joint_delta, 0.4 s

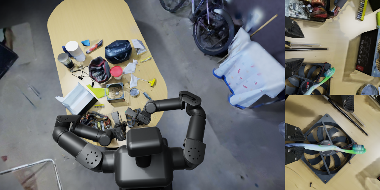R joints -76 -24 97 -115 -134 53 -65, 253 23 75, 6 13 -99, 86 -51 -2, 13. L joints -79 57 -136 -155 104 -37 90, 231 173 99, 36 11 -93, 28 -96 0, 45. Camera 71 -3 1251, 32 0 -95, -3 -100 -1

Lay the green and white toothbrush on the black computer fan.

R514499505511542511528487 L500500500500500500500499
